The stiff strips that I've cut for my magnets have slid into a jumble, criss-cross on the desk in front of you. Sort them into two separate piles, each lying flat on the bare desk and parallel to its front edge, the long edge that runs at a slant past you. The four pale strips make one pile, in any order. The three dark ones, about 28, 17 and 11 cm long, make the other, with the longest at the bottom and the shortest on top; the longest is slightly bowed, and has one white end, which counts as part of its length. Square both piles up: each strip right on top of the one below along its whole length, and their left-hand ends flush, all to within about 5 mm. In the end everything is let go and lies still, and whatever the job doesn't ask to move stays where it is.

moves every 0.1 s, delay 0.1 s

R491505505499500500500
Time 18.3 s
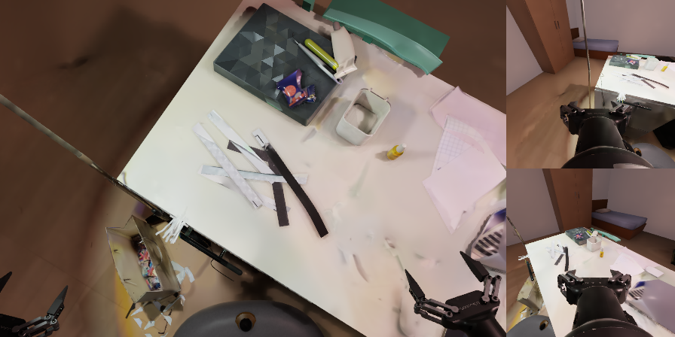C576 R581683257477559577596500529102e579642112 L409684249517561578597500478102e414631101

R481509511498499499500
R464515520492495497495e539510526
R454519525487492494495e633454560
R445521529482488491495
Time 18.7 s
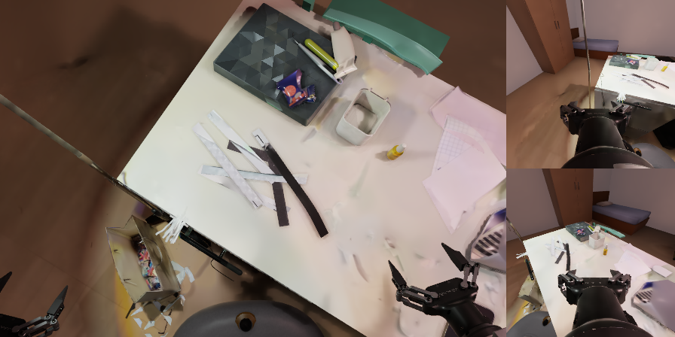C576 R575688261478565573596500529101e584644116 L409684249517561578597500478102e414631101

R440535523474486487495e663398689
R441545522469484482495e615404729
R471541510474489480495e567420683
R493549512470492473495e533409695
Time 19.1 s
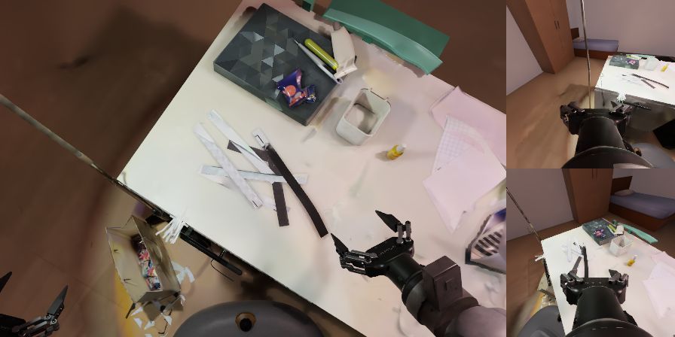C576 R544689274463572559589507546093e628629158 L409684249517561578597500478102e414631101

R521546509474496472495e520411656
R525550516473497469495e501409661
R527554526473498466495e481407667
R533552530478500467495e475412649
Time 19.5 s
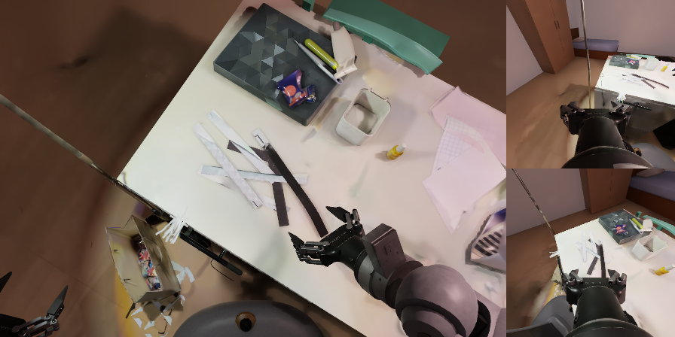C576 R527693274458578546583513554088e633626187 L409684249517561578597500478102e414631101

R537548534484501469495e471417630
R547537533489501471495e476424600
R550525530494502475495e482436569
R543511525499502482495e489455538
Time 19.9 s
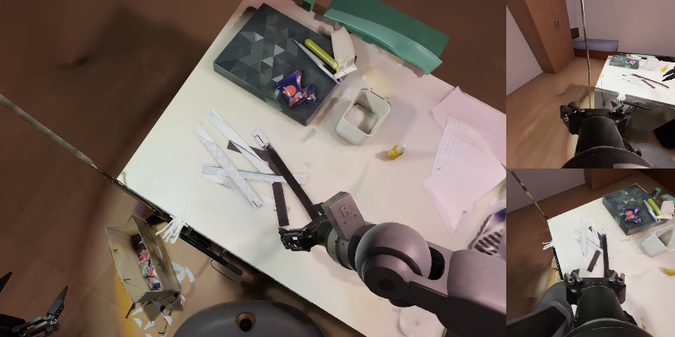C576 R526706278473592529583508555081e627614219 L409684249517561578597500478102e414631101

R520501515501501493495
R502501500500500500495
R500501500500500500495
R500500499500500500495
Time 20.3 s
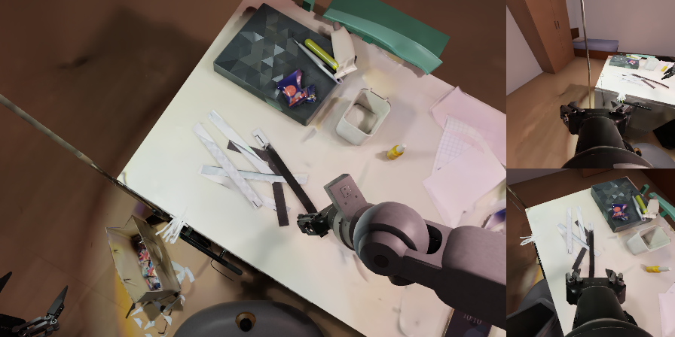C576 R534708283483594529585499553075e625604227 L409684249517561578597500478102e414631101

R500501499500500500495
R500500499500500500495
R500500500500500500495
R500500500500500500495
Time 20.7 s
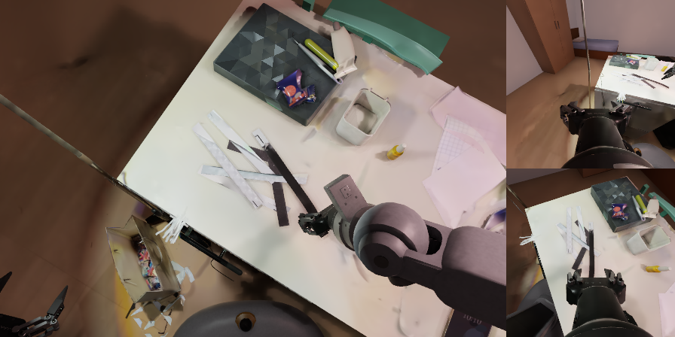C576 R534708283483594529585499553069e625604227 L409684249517561578597500478102e414631101

R500500500500500500495
R500500500500500500495
R500500500500500500495
R500500500500500500495
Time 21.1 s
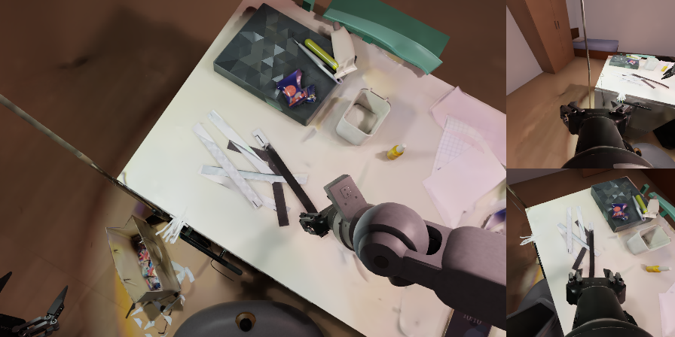C576 R534708283483594529585499553063e625604227 L409684249517561578597500478102e414631101

R500500500500500500495
R500500500500500500495
R500500500500500500495
R500500500500500500495
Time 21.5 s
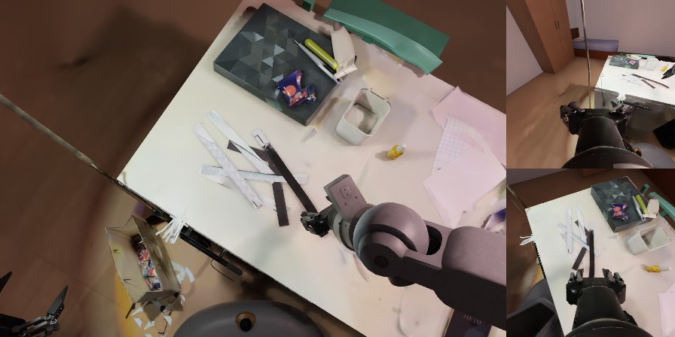C576 R534708283483594529585499553056e625604227 L409684249517561578597500478102e414631101

R500500500500500500495
R500500500500500500495
R500500500500500500495
R500500500500500500495
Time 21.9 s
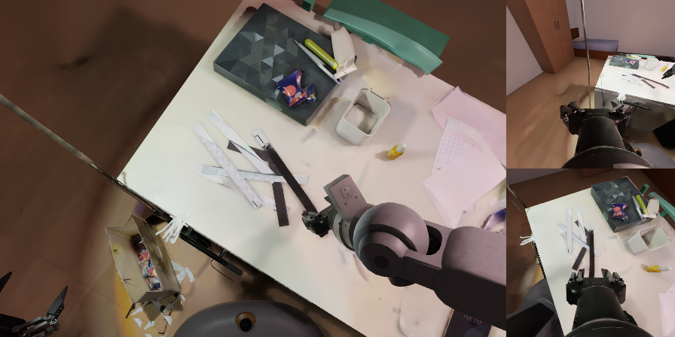C576 R534708283483594529585499553050e625604227 L409684249517561578597500478102e414631101

R500500500500500500495
R500500500500500500495
R500500500500500500495
R500500500500500500495
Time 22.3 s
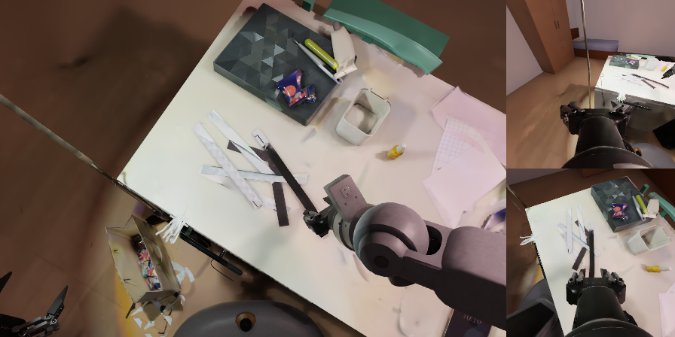C576 R534708283483594529585499553044e625604227 L409684249517561578597500478102e414631101

R500500500500500500495
R500500500500500500495
R500500500500500500495
R500500500500500500495
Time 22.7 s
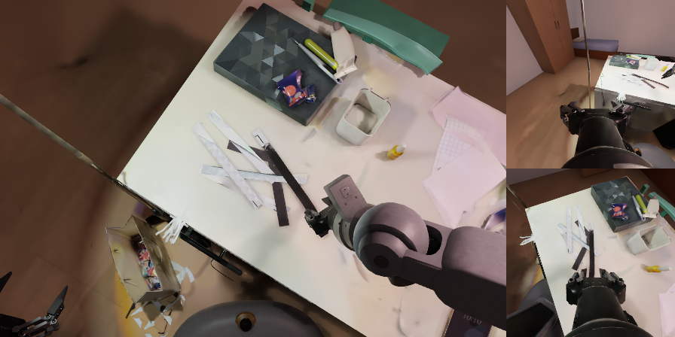C576 R534708283483594529585499553037e625604227 L409684249517561578597500478102e414631101

R500500500500500500495
hold
hold
hold
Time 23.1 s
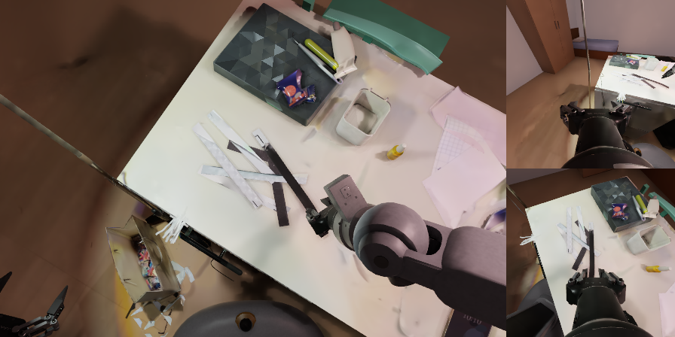C576 R534708283483594529585499553032e625604227 L409684249517561578597500478102e414631101

hold
R498506503
R496512506
R494516509
R493516511e485493521
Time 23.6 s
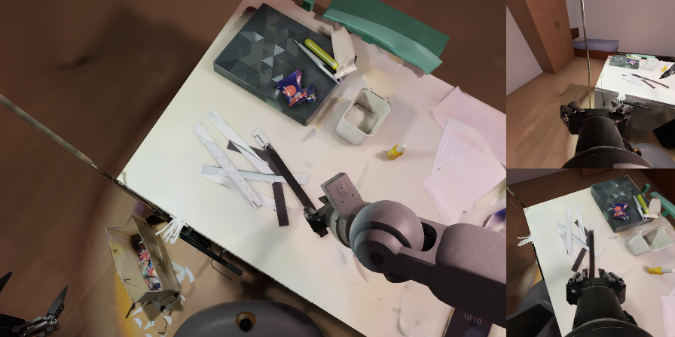C576 R533710284483594529585499553032e623605229 L409684249517561578597500478102e414631101

R492515512e483489524
R494514514
R494515512
R495515509
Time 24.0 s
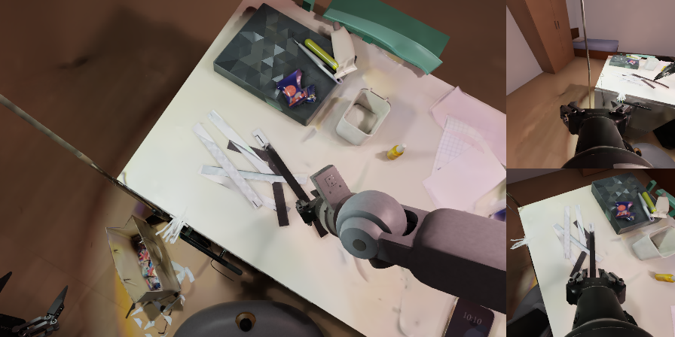C576 R530716289483594529585499553032e618603236 L409684249517561578597500478102e414631101

R498512504e489493513
R499507501e491488512
R501502501
hold
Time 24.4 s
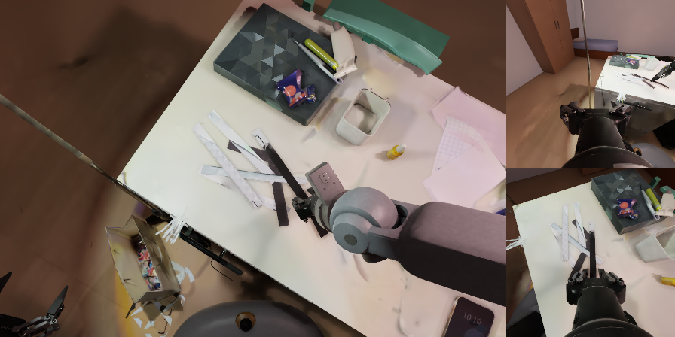C576 R529720290483594529585499553032e614602240 L409684249517561578597500478102e414631101

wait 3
R500501501
R500502501
hold
Re497495504
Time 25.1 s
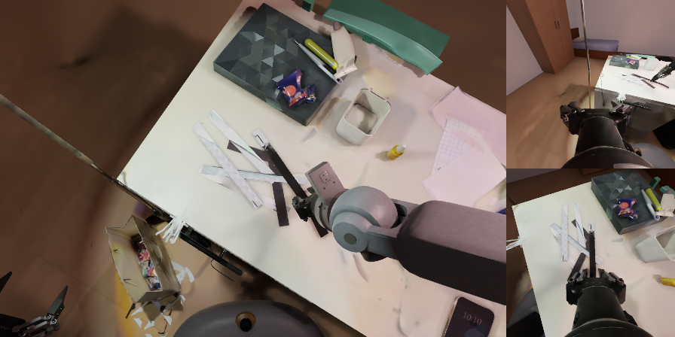C576 R529720291483594529585499553032e614601241 L409684249517561578597500478102e414631101

Re497495504
hold
hold
hold
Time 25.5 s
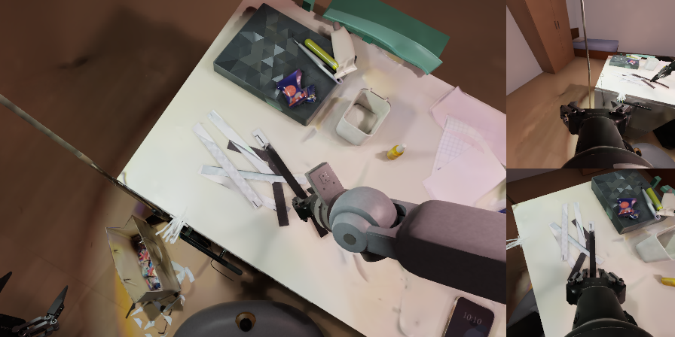C576 R529721291483594529585499553032e613600241 L409684249517561578597500478102e414631101

R500501500
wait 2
Re496495504
Re496495504
hold
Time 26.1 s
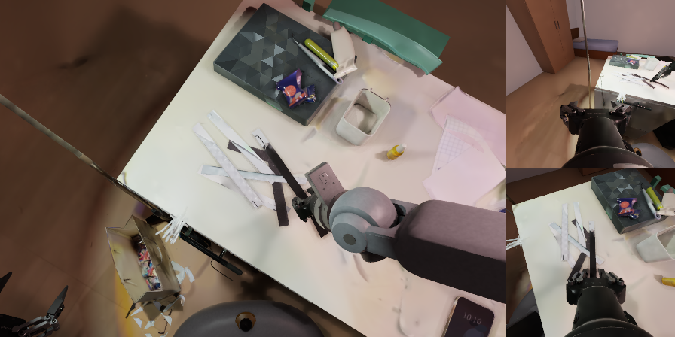C576 R529721291483594529585499553032e613600242 L409684249517561578597500478102e414631101

hold
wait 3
R500501500
R500502500
hold
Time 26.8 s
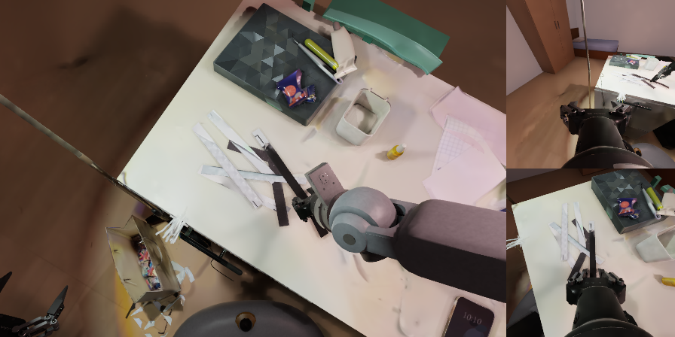C576 R529721291483594529585499553032e613599242 L409684249517561578597500478102e414631101

Re497496503
Re497496503
hold
hold
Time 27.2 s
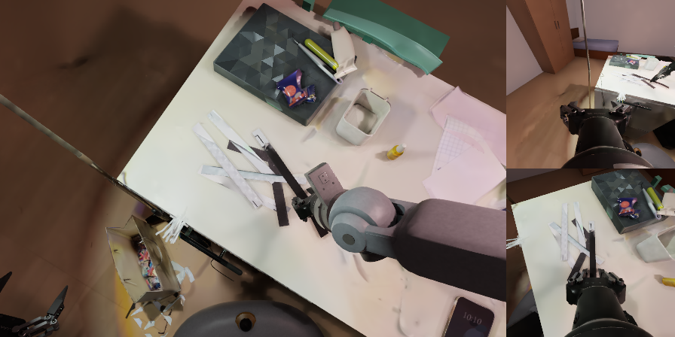C576 R529721291483594529585499553032e612598243 L409684249517561578597500478102e414631101

hold
R500501500
R500502500
R500502500
R501502499e497497503
R501502499e497497503
R501502498
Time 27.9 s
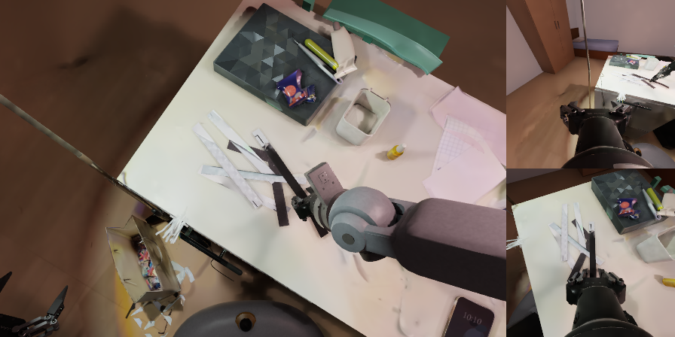C576 R528721291482594529585499553032e612598243 L409684249517561578597500478102e414631101

R501502498
R501502498
R501502498
R501502498
R501502498
R501502498
R501502498
R501502498
R501502498
R501502499499501500495
R501501499499501500495
R501501498500500499495
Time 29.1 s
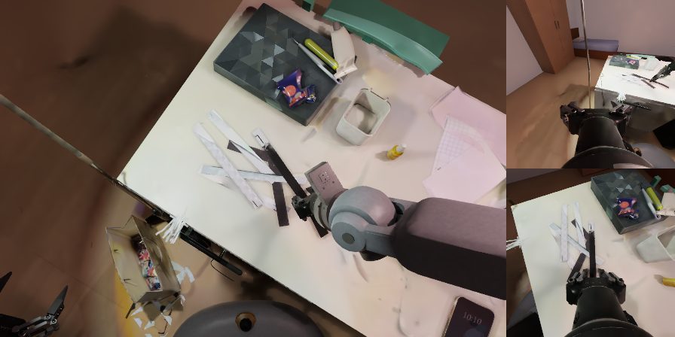C576 R529721291483594529585499553030e611597244 L409684249517561578597500478102e414631101

R500501497500500499495e495493505
R500501497500500500495e496493505
R500501497499499500495
R500501498499500500495
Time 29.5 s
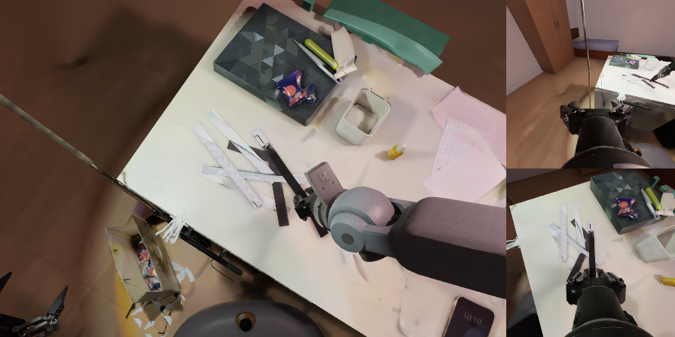C576 R529721291483594530585499553024e610596245 L409684249517561578597500478102e414631101

R500501498499500500495
R500497499500500500495
R500492499500500500495
R500486500500500500495
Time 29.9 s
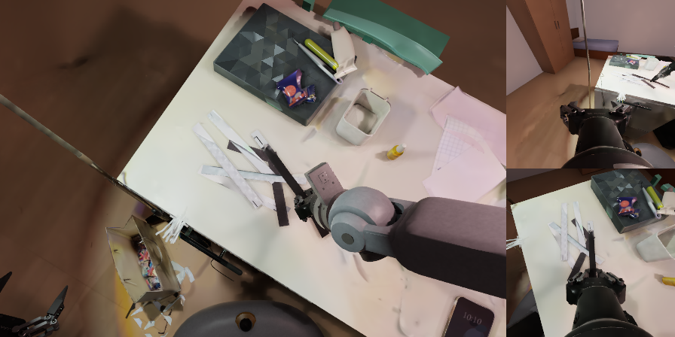C576 R529721290483594528585499553020e611595245 L409684249517561578597500478102e414631101

R501481505501500500495
R500486506502501500508
R499492507e498492502
R499496505e497494502
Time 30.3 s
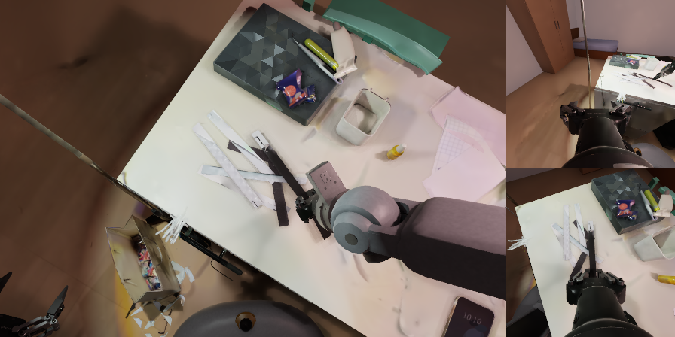C576 R529717289483595528585499553020e612593244 L409684249517561578597500478102e414631101

R500496505
R500496504
R500497504
R500498503
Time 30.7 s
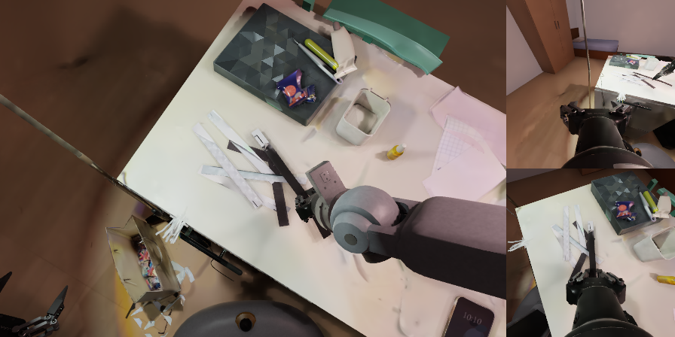C576 R529717290483594529585499553020e611592244 L409684249517561578597500478102e414631101

R500499502
R500499502
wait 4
R502497490500498500500
R505495480500497500500
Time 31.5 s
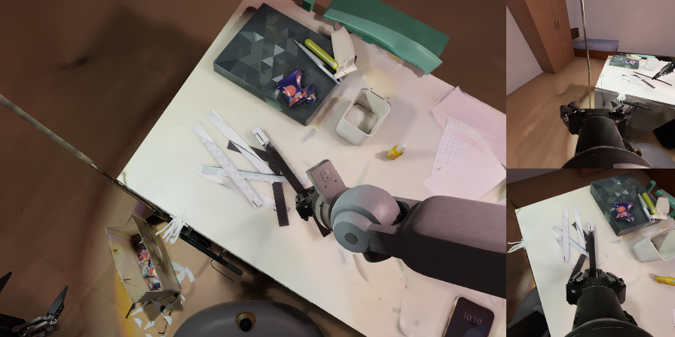C576 R529716290483594529585499553020e612591243 L409684249517561578597500478102e414631101

R509495464499492500500
R512496456500488500500
R515498445499485501500
R516500439499482501500
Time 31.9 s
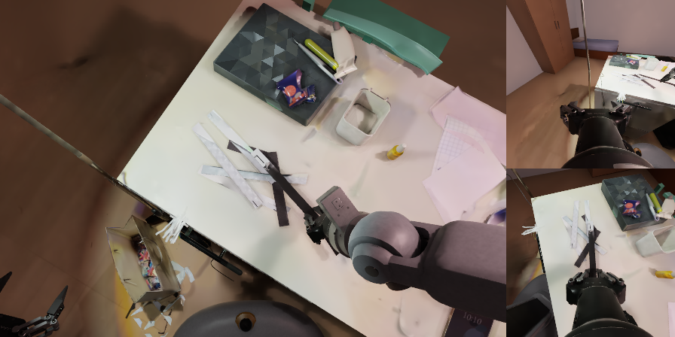C576 R533714277479594528577498564020e619589236 L409684249517561578597500478102e414631101

R517501439499483500500
R516500440499484500500
R513503448499488501500
R511506456499492501500
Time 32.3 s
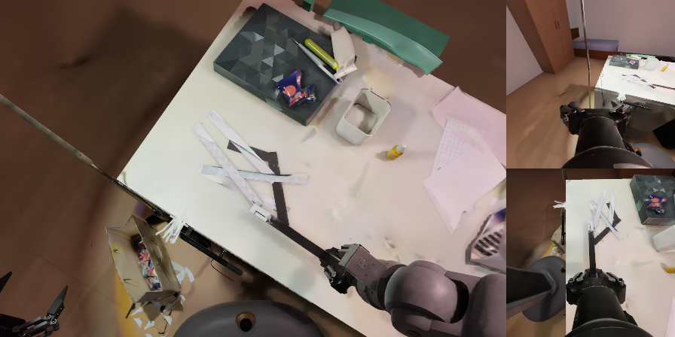C576 R539714257473594523561498580020e628587223 L409684249517561578597500478102e414631101

R507508470499496500500e505498490
R504508479e500498499
R502504491
R501501496
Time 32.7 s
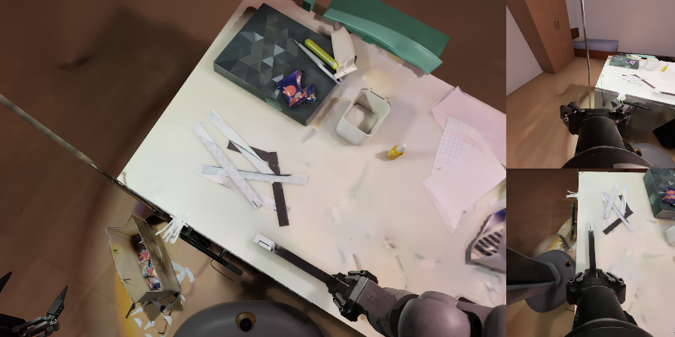C576 R542717244472594520555499584020e631587218 L409684249517561578597500478102e414631101

hold
hold
R501503499
R503506497
R505508496
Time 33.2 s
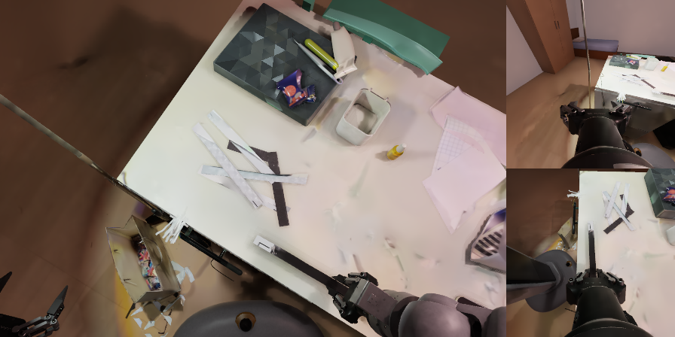C576 R542718243471594520555499584020e631587218 L409684249517561578597500478102e414631101

R504508497
R503507499e496499507
R502506500e495498509
R501503501
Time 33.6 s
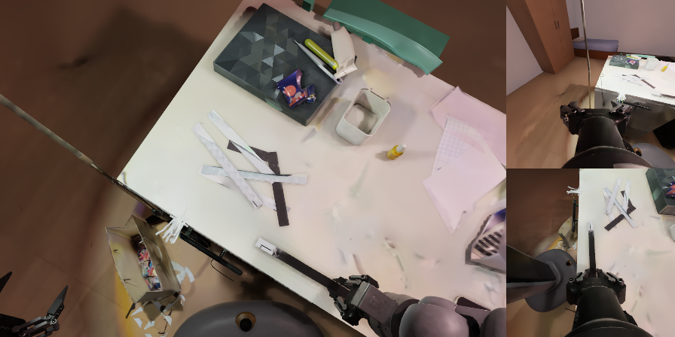C576 R543721242471594520555499584020e630587219 L409684249517561578597500478102e414631101

hold
hold
hold
hold
R501500500500501500514
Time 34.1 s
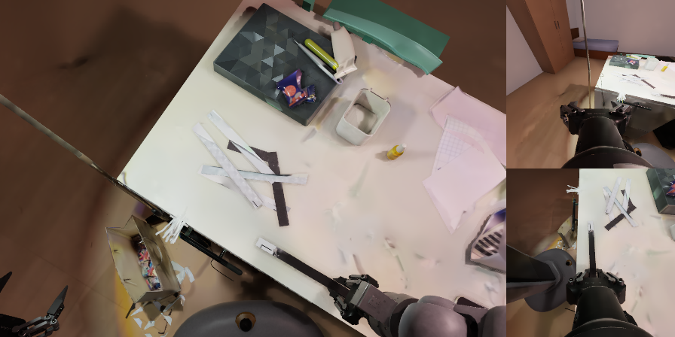C576 R543721243471594520555499584020e630587220 L409684249517561578597500478102e414631101

R501500500500501500512
R501499500500500500509
R501498500
R495490506
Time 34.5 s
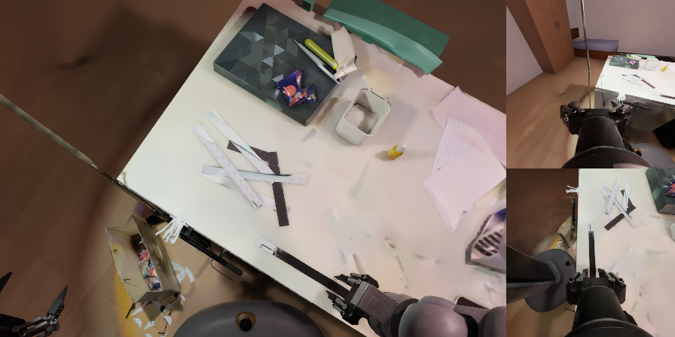C576 R544721243472594520555499584031e630587220 L409684249517561578597500478102e414631101

R490482510
R473482529501502501500
R462489542501505501500e472499546
R456495552501506500500e462505554
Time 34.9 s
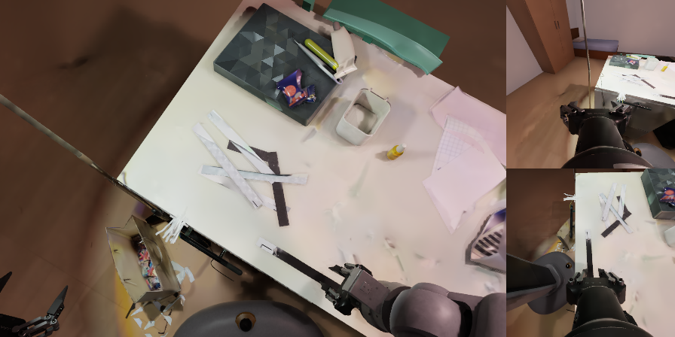C576 R538716250472594520558500581031e626586225 L409684249517561578597500478102e414631101

R455498553501507500500
R454499555501508500500
R454499554501509500500
R454499556501509500500
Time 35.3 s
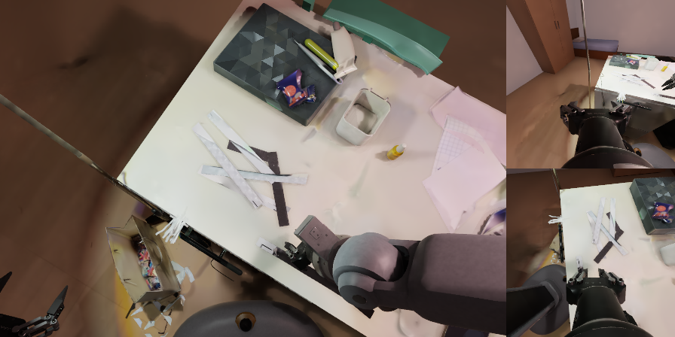C576 R520716270475594523568500574031e610589245 L409684249517561578597500478102e414631101

R454499555501509500500
R455499556501508500500
R454499555501508500500
R458499553501506499500
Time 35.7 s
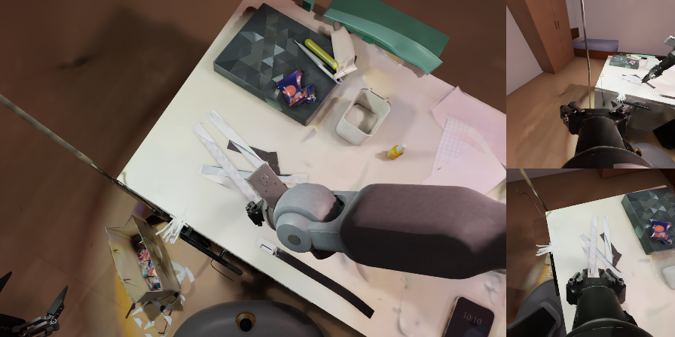C576 R502716290479594525576500565031e592593257 L409684249517561578597500478102e414631101

R461499548501504500500
R472501536
R481503525
R491503512
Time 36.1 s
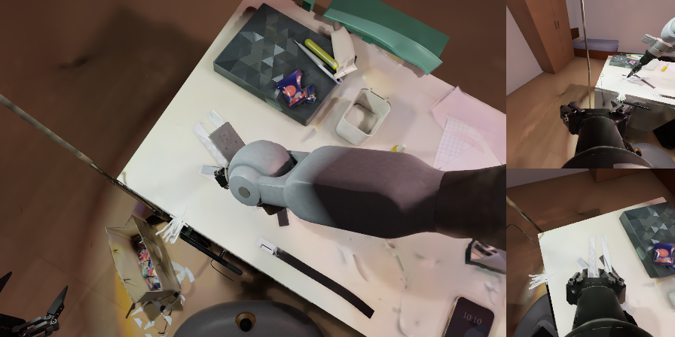C576 R489716306480594527579499561031e578596263 L409684249517561578597500478102e414631101

R496500504e493497502
Re497496501
hold
hold
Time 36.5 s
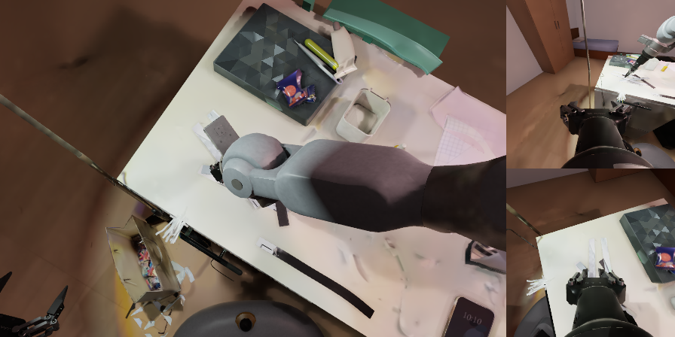C576 R487716309480594527580499560031e574596264 L409684249517561578597500478102e414631101

hold
R496504503
R493509507
R494512508
R497512507
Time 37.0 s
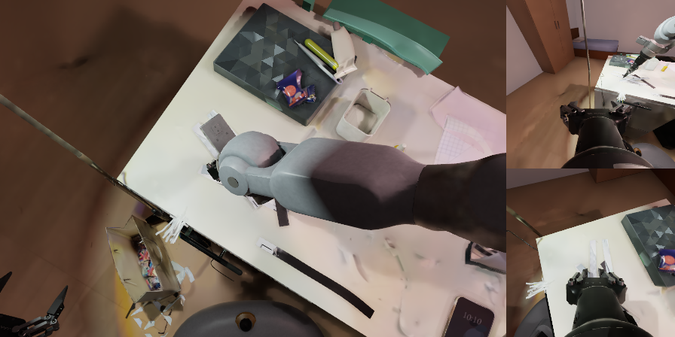C576 R485718310480594527579500561031e573597264 L409684249517561578597500478102e414631101

R499509504e490501502
R500507501e492498502
R501503501500501499495
R501501502500501499495
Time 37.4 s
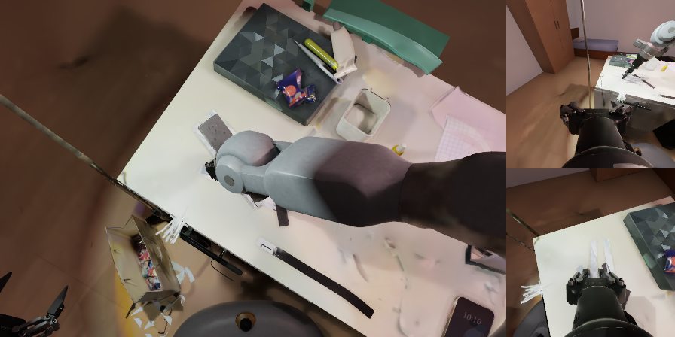C576 R484721311480594527580500560031e569598265 L409684249517561578597500478102e414631101

R501501501500500500495
R502501500500500500495
R502501500500500500495
R502501500500500500495
